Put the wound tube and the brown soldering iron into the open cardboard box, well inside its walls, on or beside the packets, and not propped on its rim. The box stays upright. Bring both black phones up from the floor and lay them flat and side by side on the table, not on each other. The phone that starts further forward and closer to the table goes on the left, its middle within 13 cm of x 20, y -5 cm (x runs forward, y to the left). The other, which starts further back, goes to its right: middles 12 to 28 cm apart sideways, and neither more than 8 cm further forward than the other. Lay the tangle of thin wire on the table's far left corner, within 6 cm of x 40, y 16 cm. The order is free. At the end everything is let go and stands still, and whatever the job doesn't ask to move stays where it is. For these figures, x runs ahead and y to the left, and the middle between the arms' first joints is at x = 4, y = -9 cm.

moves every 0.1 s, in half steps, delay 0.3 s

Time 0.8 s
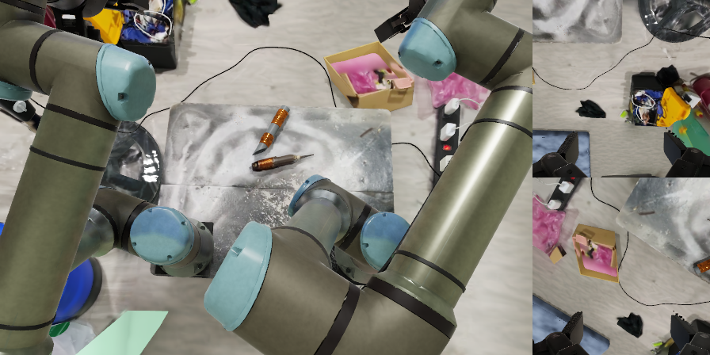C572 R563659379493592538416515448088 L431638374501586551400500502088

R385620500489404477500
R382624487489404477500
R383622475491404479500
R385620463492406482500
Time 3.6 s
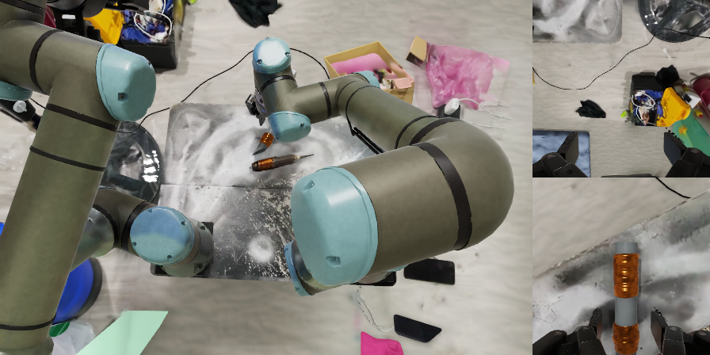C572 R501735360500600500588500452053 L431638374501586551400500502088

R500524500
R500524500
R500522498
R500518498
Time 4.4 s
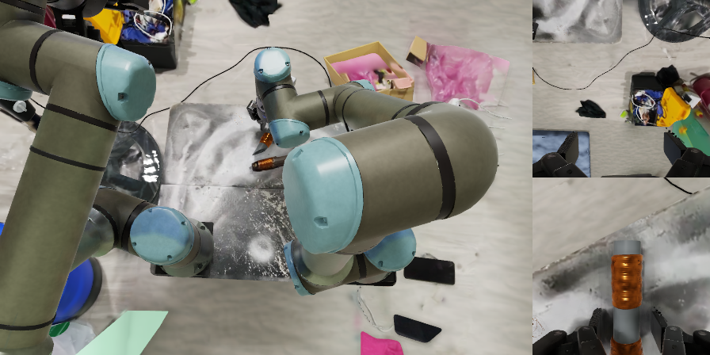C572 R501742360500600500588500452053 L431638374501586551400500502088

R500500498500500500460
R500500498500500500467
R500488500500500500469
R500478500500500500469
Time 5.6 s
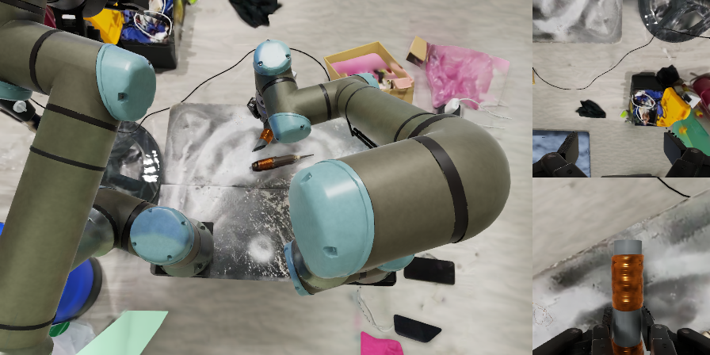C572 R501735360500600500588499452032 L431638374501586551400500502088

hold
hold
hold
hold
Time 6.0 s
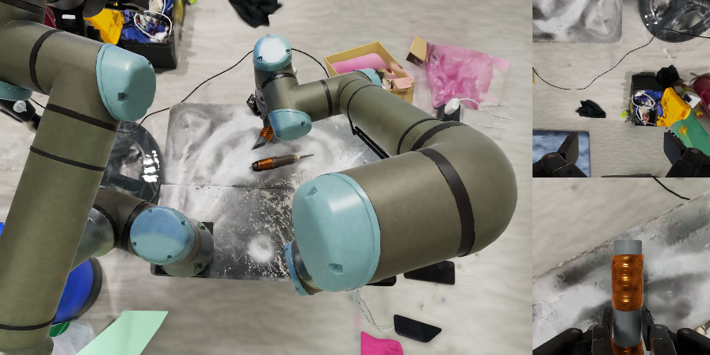C572 R501732360500600500588500452032 L431638374501586551400500502088

R504500516500504500490
R521506557500516500490
R546518614500534500490
R580532670500552500490
R616550706500566500490
R659570725500574500490
R697592722500578500490
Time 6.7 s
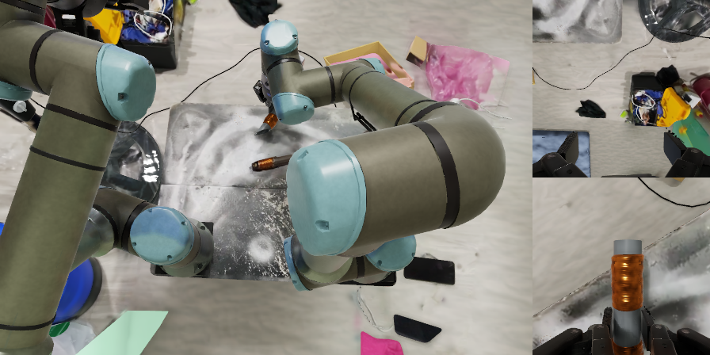C572 R506734374500600500580500440031 L431638374501586551400500502088

R637566637500550500490
R652576620500550500490
R682592615500556500490
R661582599500548500490
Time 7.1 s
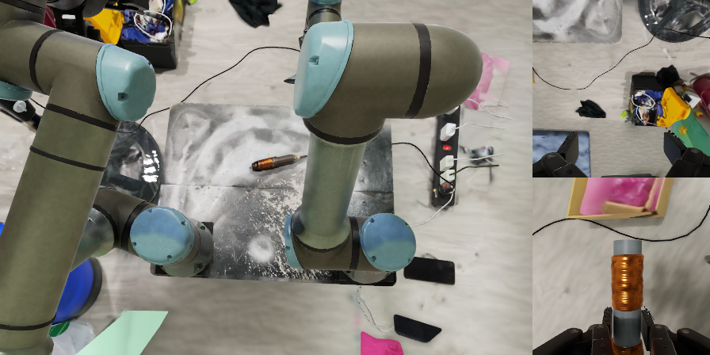C572 R535746413500600500546500411031 L431638374501586551400500502088

R648582568500542500490
R651584556500542500490
R681598559500550500490
R610564529498530501490
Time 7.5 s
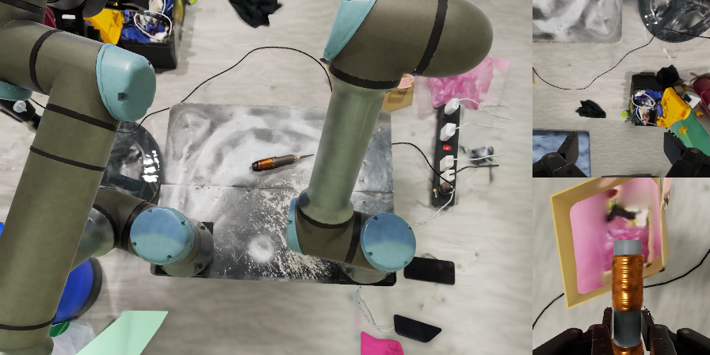C572 R563760431500600500517500402031 L431638374501586551400500502088

R549530510500512500490
R510510500
hold
hold
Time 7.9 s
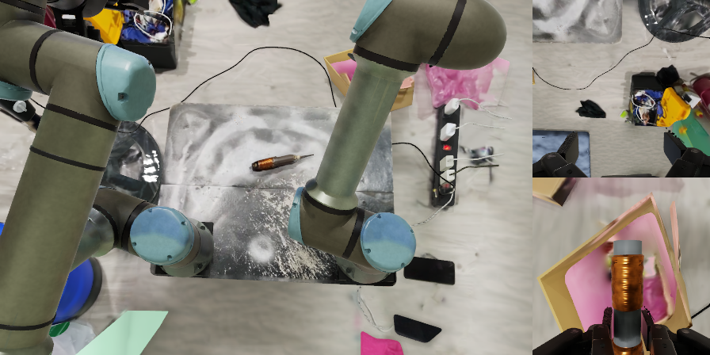C572 R588774440500600500494500400031 L431638374501586551400500502088

hold
R503508495
R506516491
R509520488
R509522488
R510522486
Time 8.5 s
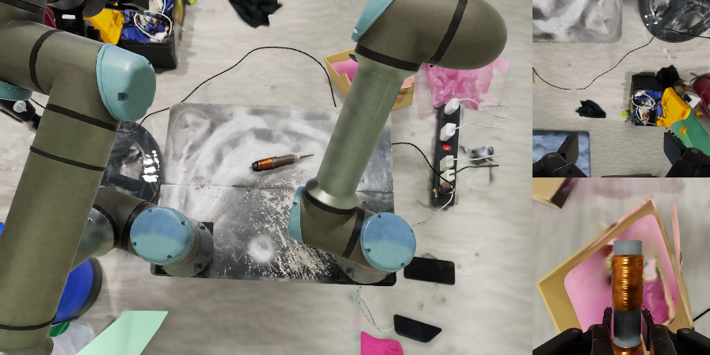C572 R589775440500600500493500400031 L431638374501586551400500502088

R510524486
R510522486
R509522488
R509522488
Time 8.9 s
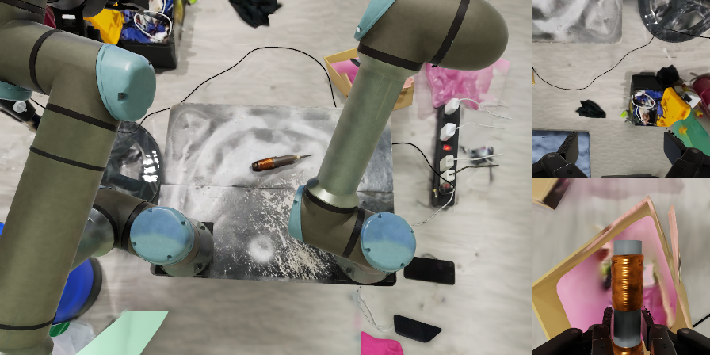C572 R590779438500600500493500400031 L431638374501586551400500502088

R507522487
R504526491
R503528495
R502530499
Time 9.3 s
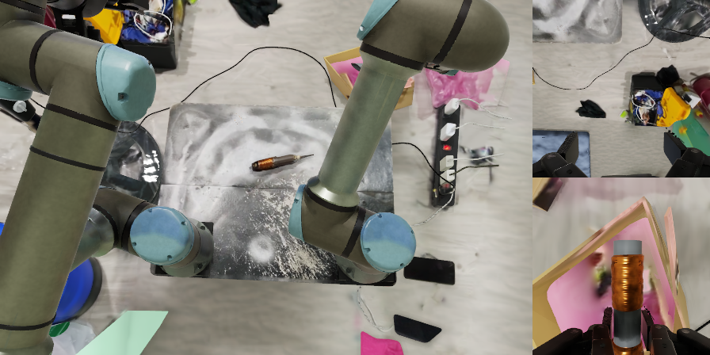C572 R592782435500600500493500400031 L431638374501586551400500502088

R502528500
R500528500
R500530500
R502528500
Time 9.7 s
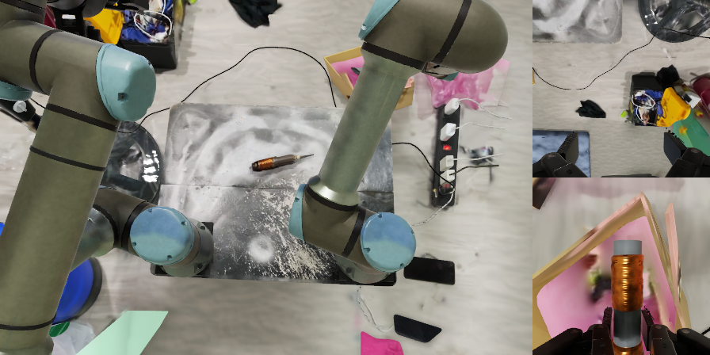C572 R592787435500600500493500400031 L431638374501586551400500502088

R502530500
R500524500
R500522500
R502512500
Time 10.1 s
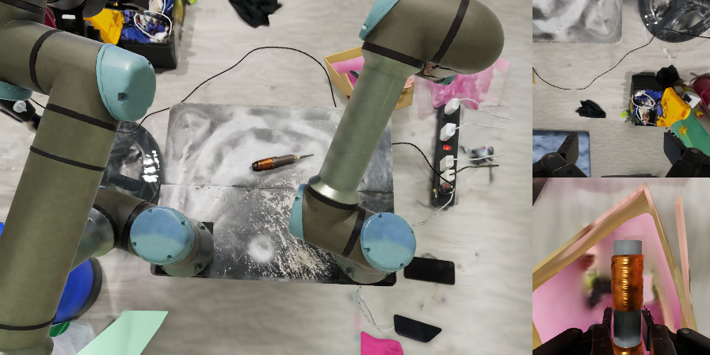C572 R592792435500600500493500400031 L431638374501586551400500502088

R502510500
R500504500500500500514
R500504500500500500510
R500490500500500500510
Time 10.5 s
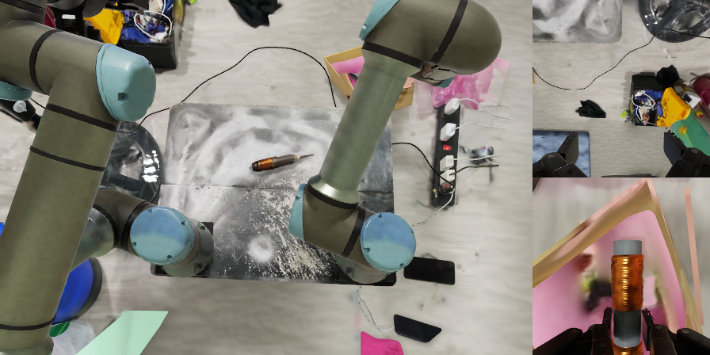C572 R592795434500600500493500400031 L431638374501586551400500502088

R502480500
R500470500
R500468500
R500468500
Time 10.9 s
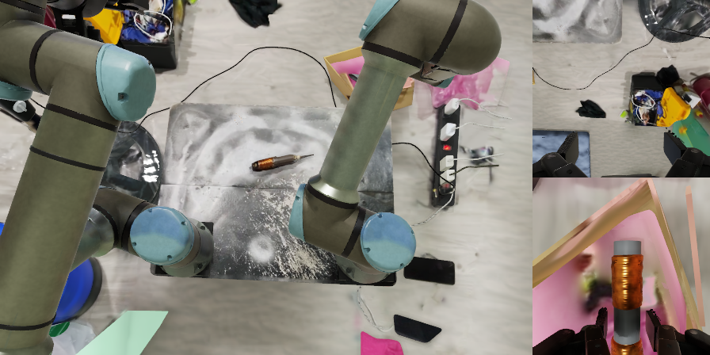C572 R592795435500600500493500400042 L431638374501586551400500502088

R500468500
R500468500
R500468498
R500480500
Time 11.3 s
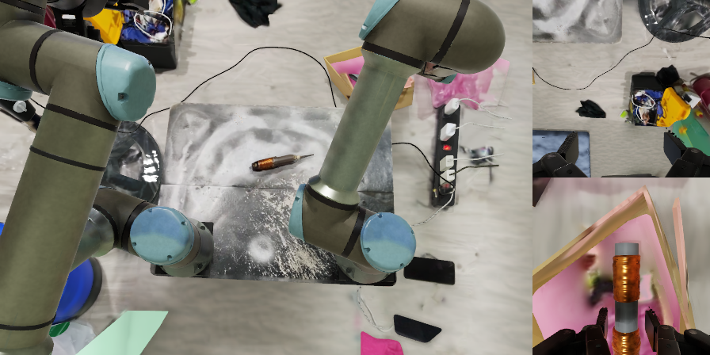C572 R592789435500600500493500400041 L431638374501586551400500502088

R500492500
hold
hold
R488490497
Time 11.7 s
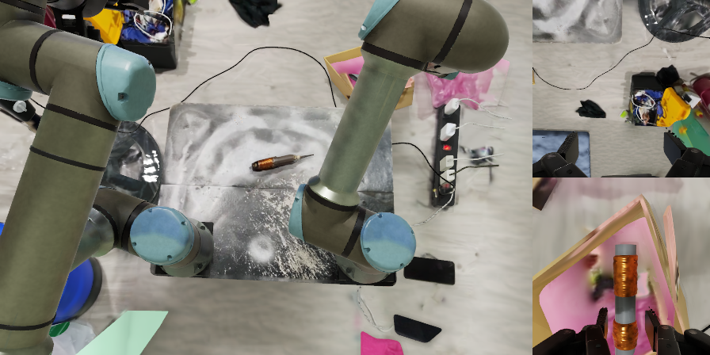C572 R592785435500600500493500400041 L431638374501586551400500502088

R451464492500498500500
R398426479500494500500
R345390460500490500500
R307366432500488500500
R282354399500486500500
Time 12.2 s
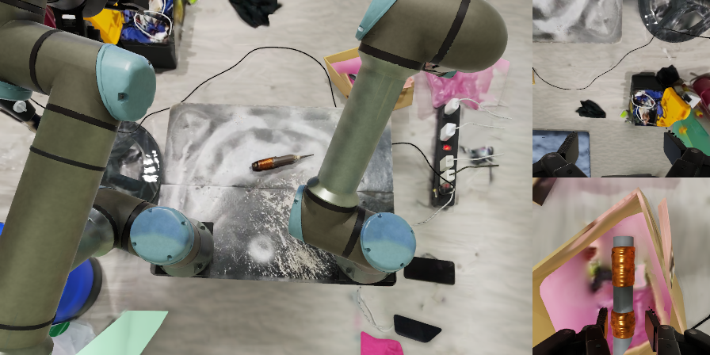C572 R587781433500600500494500400041 L431638374501586551400500502088

R271352361500484500500
R276360323500482500500
R361414377500490500500
R378428359500490500500
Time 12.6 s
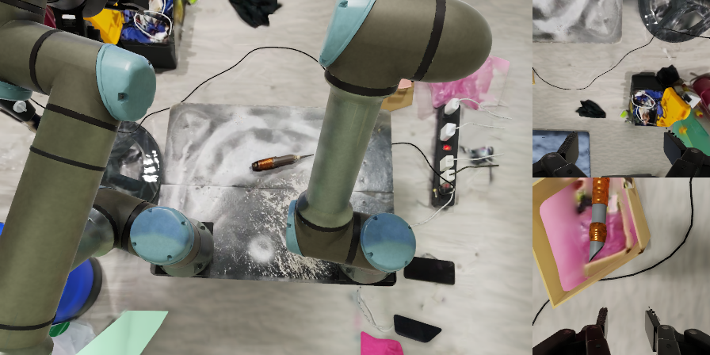C572 R551757419500600500502500400041 L431638374501586551400500502088

R378432326500488500500
R353418260502482500500
R392442269502484500500
R424466290500486500500
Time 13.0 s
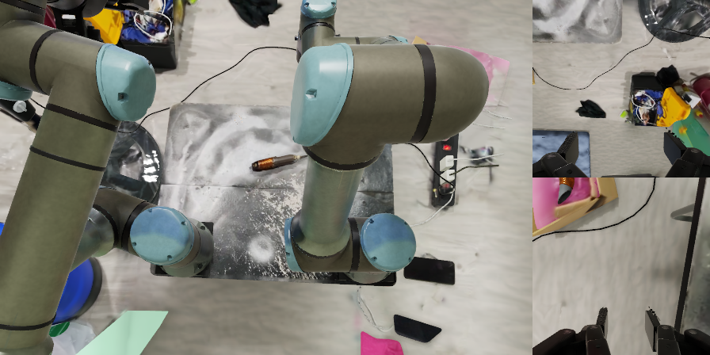C572 R522739392500600499510499401041 L431638374501586551400500502088

R451482321500488500500
R473492366500492500500
R488498417
R497500464
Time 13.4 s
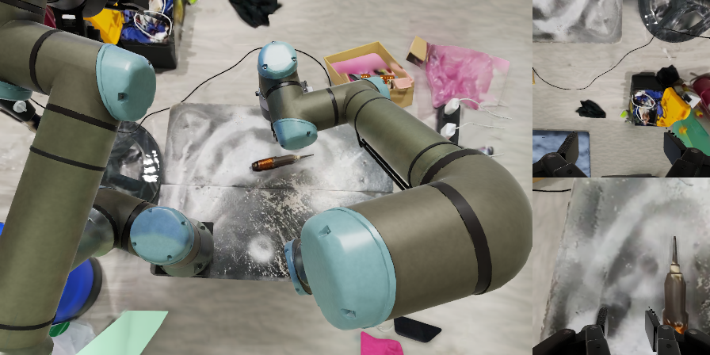C572 R502729351500600500520500402041 L431638374501586551400500502088

R500500492
hold
hold
hold
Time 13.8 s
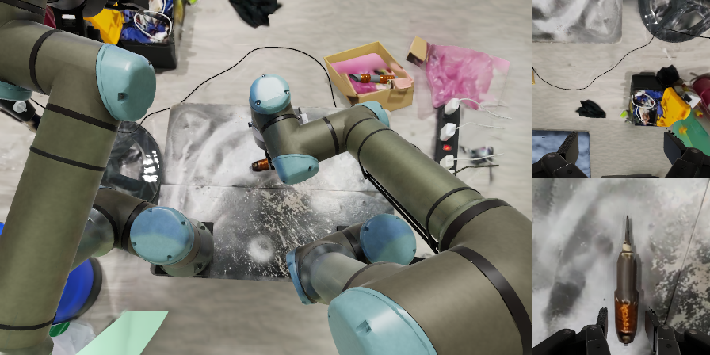C572 R500729336500600500523500403041 L431638374501586551400500502088

R504510501500500500505
R508518500500500500505
R512526501500500500510
R512526501500500500506
R512526501500500500511
